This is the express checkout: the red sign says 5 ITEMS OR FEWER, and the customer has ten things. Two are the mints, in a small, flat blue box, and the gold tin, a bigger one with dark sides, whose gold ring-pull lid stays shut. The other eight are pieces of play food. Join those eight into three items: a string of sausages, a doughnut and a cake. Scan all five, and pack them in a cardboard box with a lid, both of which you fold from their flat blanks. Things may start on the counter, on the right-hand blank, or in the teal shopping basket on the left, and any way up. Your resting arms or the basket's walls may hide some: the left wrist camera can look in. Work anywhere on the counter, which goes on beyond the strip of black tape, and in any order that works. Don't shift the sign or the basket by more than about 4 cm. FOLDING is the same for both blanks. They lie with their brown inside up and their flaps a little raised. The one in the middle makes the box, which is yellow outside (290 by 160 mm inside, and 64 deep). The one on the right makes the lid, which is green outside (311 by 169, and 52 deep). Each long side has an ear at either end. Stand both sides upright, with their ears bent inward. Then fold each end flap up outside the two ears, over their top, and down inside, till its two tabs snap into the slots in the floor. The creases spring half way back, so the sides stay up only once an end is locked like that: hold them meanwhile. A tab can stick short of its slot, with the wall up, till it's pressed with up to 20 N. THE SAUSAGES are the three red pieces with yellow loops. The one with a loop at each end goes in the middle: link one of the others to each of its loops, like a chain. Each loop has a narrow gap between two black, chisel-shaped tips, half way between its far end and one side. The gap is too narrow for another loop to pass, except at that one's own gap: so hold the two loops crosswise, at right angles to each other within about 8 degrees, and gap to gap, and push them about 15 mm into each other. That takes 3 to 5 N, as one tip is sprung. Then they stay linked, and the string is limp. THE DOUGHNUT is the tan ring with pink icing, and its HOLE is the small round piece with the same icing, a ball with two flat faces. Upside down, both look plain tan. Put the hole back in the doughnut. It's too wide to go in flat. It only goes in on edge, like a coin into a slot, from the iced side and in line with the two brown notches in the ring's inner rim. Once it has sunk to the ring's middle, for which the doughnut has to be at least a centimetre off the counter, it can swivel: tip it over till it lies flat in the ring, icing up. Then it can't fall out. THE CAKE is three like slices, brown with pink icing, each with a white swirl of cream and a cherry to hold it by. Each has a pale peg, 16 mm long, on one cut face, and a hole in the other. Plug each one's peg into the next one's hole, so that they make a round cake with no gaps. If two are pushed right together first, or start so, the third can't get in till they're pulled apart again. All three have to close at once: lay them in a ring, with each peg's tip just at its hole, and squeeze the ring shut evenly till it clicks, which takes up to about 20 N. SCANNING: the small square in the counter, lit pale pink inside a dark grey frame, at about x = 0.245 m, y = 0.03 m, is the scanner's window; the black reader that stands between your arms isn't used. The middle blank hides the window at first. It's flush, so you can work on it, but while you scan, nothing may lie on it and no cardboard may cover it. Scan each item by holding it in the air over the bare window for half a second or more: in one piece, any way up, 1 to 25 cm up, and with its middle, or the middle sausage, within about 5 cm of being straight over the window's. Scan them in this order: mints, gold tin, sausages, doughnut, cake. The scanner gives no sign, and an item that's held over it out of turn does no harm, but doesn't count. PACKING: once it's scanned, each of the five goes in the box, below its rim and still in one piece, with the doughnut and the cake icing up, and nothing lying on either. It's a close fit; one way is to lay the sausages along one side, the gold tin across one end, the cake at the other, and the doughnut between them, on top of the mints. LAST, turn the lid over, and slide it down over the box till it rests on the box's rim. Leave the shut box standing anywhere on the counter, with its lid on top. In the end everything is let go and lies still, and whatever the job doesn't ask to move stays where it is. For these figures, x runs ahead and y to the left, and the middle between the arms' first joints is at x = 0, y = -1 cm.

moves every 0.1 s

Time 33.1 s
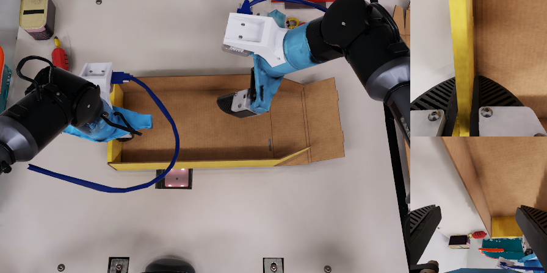C574 R509646320445583513481502402095 L457665297502600508600498502011

R515484507497522496500 L472504504498503502490
R515484508497523496500 L485504498497502502490
R515484508498523496500 L493504495497502501490
R516484508498523496500 L495504494497501501490
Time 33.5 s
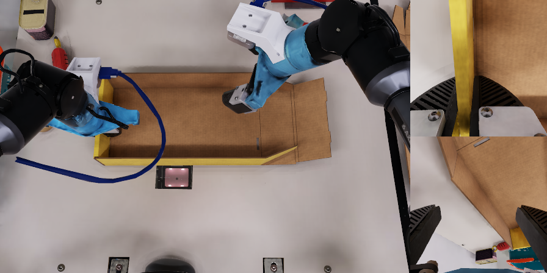C574 R515647320458589518453496412095 L451665299501600508600499499011

R516483508499524497500 L495503494497500501490
R516483509499524497500 L496503494
R515482509500524497500 L496503494
R515482509501523497500 L496504494
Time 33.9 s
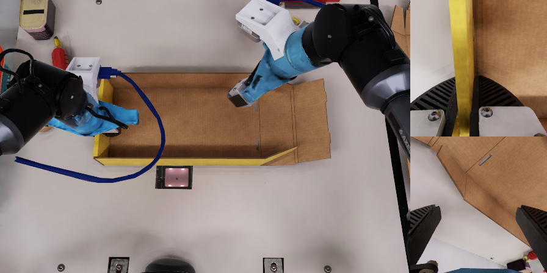C574 R521649320469593521434495425095 L451665299501600508600499499011

R509479509503516499500 L496504494
R505481509505510500500 L496504494
R501483509506506501500 L496503494
R500485509506505502500 L496504494
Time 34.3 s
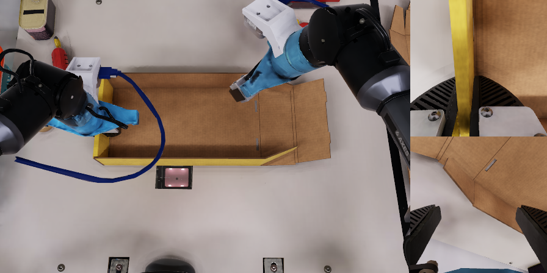C574 R524650321477594524422497437095 L451665299501600508600499499011

R500488507505504502500 L496503494
R500490506504504501500 L496503494
R500491506504504501500 L496503494
R500491506504504501500 L496503494
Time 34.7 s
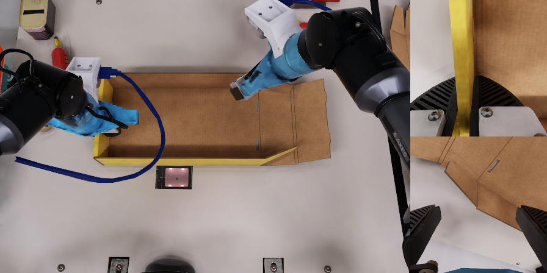C574 R525651322479594525419498441095 L451665299501600508600499499011

R499490505504502502500 L496503494
R498489505504501502500 L497503495
R497487505504500502500 L497503495
R496486505504500502500 L497503495
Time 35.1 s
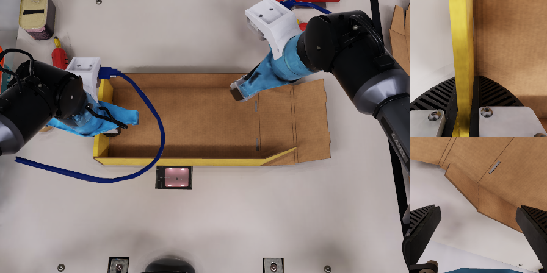C574 R526652322480594526418498442095 L451665299501600508600499499011

R496486505504500502500 L497503495
R497486505504500502500 L497503496
R497486505504500502500 L497503495
R497486505504499502500 L497503495
R497486505504499502500 L497503495
R497486505504500502500 L497503495
R496486505504500502500 L497503495
R496486505504500502500 L497503496
R497486505504499502500 L498503496
R497486505504499502500 L498503496
R500486500504499502500 L499501498499500500490
R503486495504500502500 L500499500500500500490
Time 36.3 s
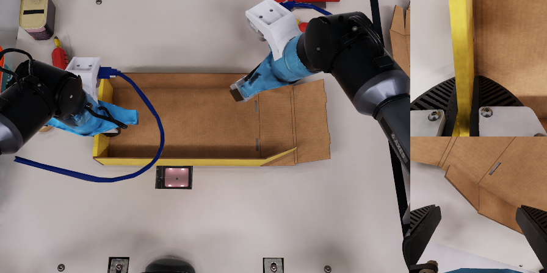C574 R526653321480595525418498442095 L451665299501600508600499499011

R502498497502499500500
R500508502501499500500
R499516506501499499500
R498524506500499498500
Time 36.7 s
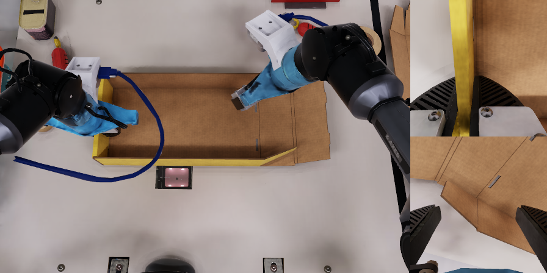C574 R527659319482596522418498443095 L451665299501600508600499499011

R498513506
R497500506
R495490495504500502500
R494487483504500502500
